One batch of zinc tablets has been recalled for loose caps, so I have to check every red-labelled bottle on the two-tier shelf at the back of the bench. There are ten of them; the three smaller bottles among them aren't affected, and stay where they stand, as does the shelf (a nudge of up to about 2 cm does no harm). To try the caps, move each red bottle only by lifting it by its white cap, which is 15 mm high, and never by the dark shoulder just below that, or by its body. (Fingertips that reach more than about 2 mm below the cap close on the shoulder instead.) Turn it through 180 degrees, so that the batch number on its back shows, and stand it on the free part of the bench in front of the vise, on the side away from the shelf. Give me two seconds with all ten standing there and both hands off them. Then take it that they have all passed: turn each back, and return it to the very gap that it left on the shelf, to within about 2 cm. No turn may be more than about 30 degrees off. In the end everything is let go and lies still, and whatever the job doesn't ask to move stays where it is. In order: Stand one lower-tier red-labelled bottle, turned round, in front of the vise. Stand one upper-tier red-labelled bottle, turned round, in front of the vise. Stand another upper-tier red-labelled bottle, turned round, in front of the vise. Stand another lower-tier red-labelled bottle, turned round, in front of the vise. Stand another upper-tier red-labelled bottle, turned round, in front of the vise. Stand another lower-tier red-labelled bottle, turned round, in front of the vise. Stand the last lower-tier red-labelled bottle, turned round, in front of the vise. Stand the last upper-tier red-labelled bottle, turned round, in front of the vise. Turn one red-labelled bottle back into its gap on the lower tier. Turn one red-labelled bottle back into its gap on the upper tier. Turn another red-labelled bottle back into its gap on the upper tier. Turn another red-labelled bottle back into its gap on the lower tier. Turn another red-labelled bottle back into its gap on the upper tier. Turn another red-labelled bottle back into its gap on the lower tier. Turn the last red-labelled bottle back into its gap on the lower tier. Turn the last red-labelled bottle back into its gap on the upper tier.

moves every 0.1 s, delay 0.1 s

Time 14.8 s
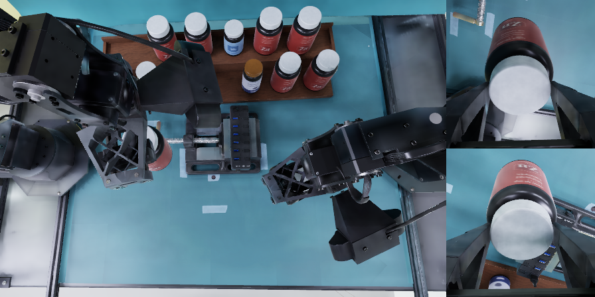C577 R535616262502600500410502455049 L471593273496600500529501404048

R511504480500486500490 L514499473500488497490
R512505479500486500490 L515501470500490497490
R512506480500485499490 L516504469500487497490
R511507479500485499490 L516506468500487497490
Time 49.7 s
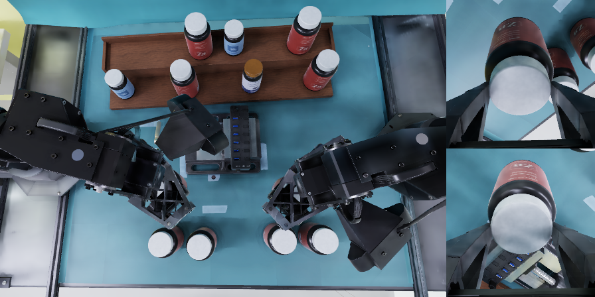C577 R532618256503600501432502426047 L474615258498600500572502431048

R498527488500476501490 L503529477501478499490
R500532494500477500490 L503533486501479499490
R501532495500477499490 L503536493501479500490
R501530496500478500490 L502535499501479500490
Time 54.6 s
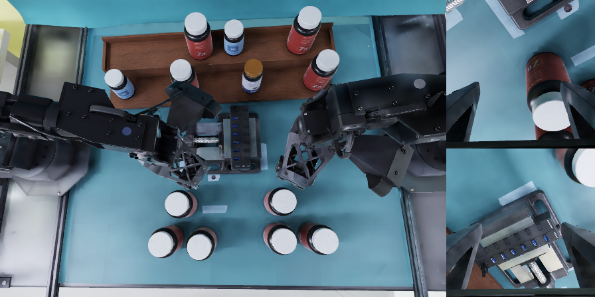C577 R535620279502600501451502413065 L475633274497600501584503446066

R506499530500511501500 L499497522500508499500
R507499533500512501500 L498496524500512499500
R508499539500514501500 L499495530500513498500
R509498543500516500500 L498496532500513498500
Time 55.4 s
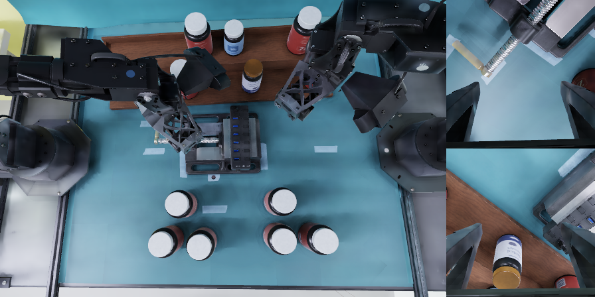C577 R540620305503600500426502433065 L474633294497600500563502422066

R508499542500515501500 L502496531500513498500
R507499542500515500500 L504496531500513498500
R503499528500510501500 L504497521500508499500
R503499528500510500500 L504499521500508499500
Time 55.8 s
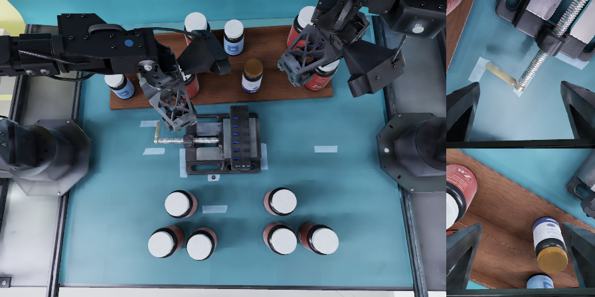C577 R543620318502600500416502446065 L473632304497600500551501414066

R503500533500512500500 L504499523500511499500
R503499529500510501500 L504499520500508499500
R504499532500511501500 L503499522500508499500
R503500535500511501500 L503499524500511499500
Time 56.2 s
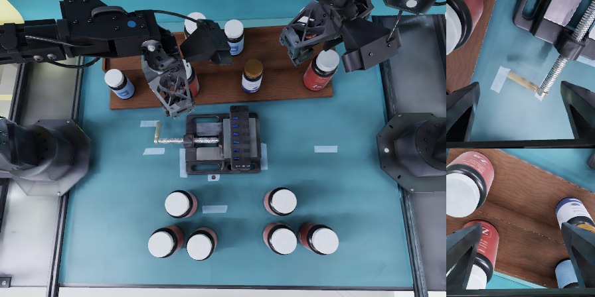C577 R545620327502600500410502455065 L473632310497600500540501408066

R502500528500509501500 L503499520500508499500
R504500531499511500500 L503499522500508499500
R504500534500512500500 L504500523500511499500
R503500528500510501500 L504499520500508498500
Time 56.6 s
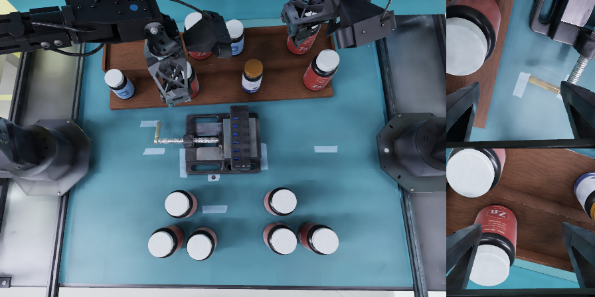C577 R546621338503600499406502467065 L473633318497600499527500404066

R504501527500509501500 L503500519500507499500
R502501525500508501500 L504499518500507498500
R501501524500508501500 L504499518501507498500
R502500522500507501500 L503500516501506499500
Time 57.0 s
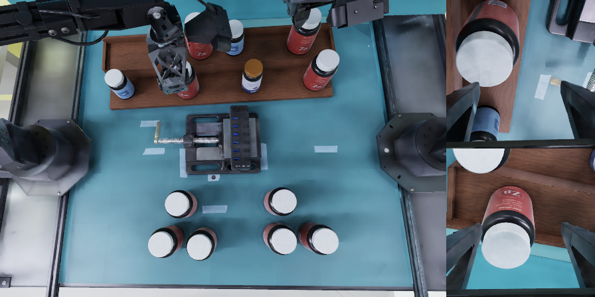C577 R548622347502600499403502476065 L473633324497600499519500402066

R501499514500505501500 L504499510500504499500
R500500511500504501500 L504500509
R500501510500504501500 L503500509500502499500
R500501511500504501500 L503500509500503499500
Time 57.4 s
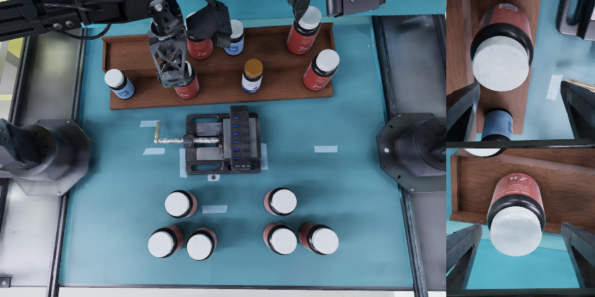C577 R548622351502600498402502480065 L473634326497600499515499401066

R500500511501504501500 L504499509501503498500
R500500511501504501500 L504500508501503498500
R500500511501503501500 L504500508500503498500
R500500510500503501500 L503500508
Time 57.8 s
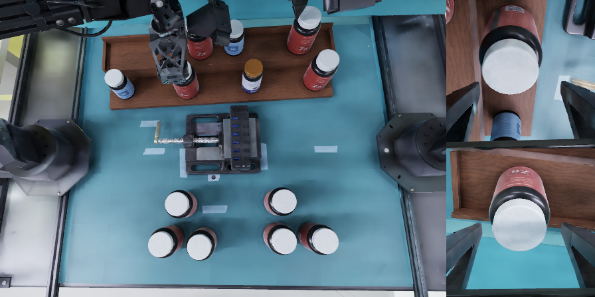C577 R549623353502600498401502484065 L473635328497600499511499401066

R500499507 L503499506
R500498504 L504498504
R499498503 L504498502
R499498503 L504497502
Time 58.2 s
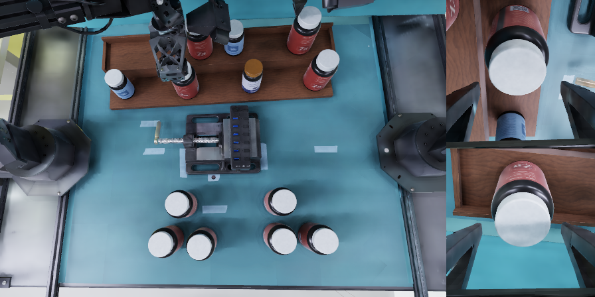C577 R549623355502600498401502485065 L473635330497600499511499401066

R499498503 L505497502
R500499502 L504497502
L503499502
L502499501
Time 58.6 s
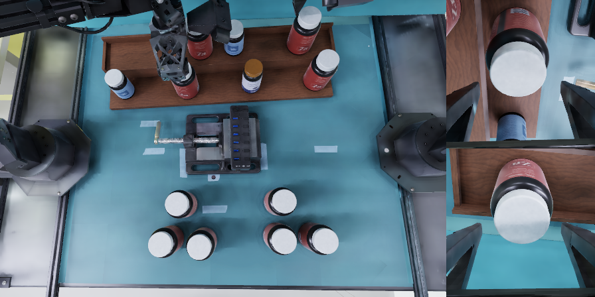C577 R549623355502600498401502485065 L474635330498600499510499401066

hold
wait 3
R499504500 L501504501
R500508500 L501507500
R500510500 L500509500
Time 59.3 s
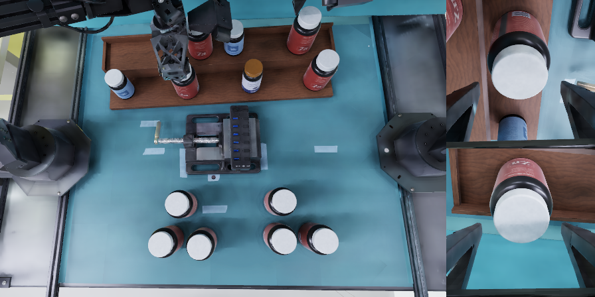C577 R548623356501600499401501486065 L475635330499600499510499401066

R502513498 L499510500
R502513498 L498511499
R503514498 L497513498
R503513498 L497512498
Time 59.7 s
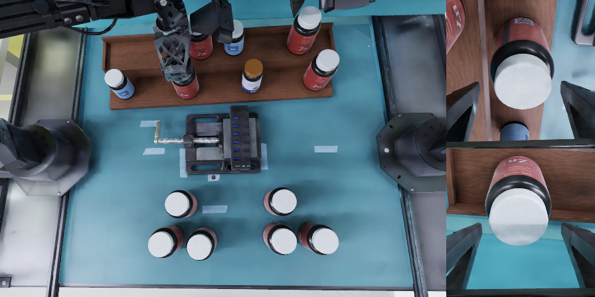C577 R548626356500600500401500486065 L475638331500600500510500401066

R503510497 L497509498
R503508497 L496507498
R503507497 L496505497
R502506497 L496504497
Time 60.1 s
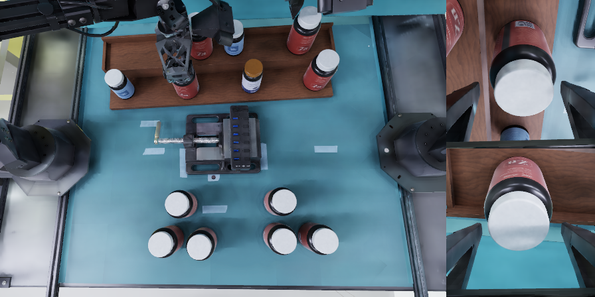C577 R548627356500600500401500486065 L476639331500600500510500401066

R503505497 L496504497
R503505497 L496504497
R502504498 L497502498
R501502498 L498501499
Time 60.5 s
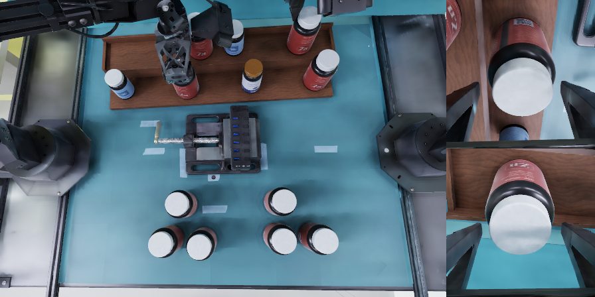C577 R548628356501600499401501486065 L475640331499600499510499401066

hold
hold
hold
hold
R499499500501500500469 L500500500500500500469
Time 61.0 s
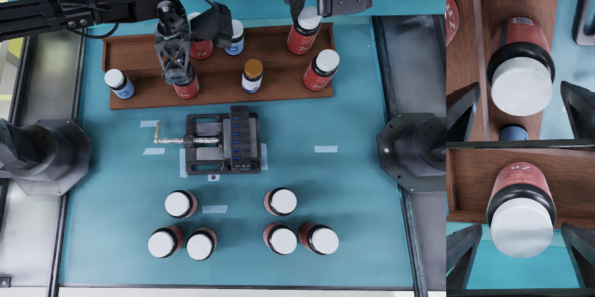C577 R549629355502600498401501486065 L475640330499600499510499401066

R499500500500500500469 L500500500500500500469
R500499500500500500482 L500499500501500500482
R500499500500500500487 L500500500501500500489
R500499500500500500487 L500500500500500500489
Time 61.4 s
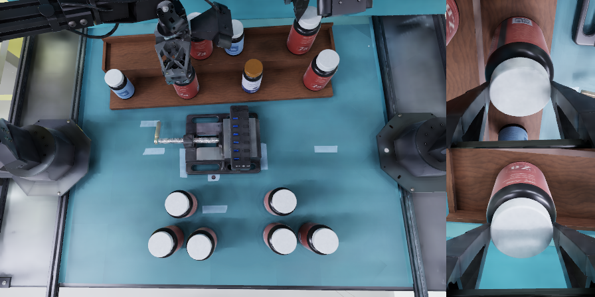C577 R549629355502600499401501486049 L475640330499600499510499401047

R500499500501500500487 L500500500500500500489
R500493500 L500494500
R500487500 L500487499
R499472499500508500490 L500474500500509500490
R496458499501517501490 L503462501501517499490
R494450492502521502490 L505453503502522497490
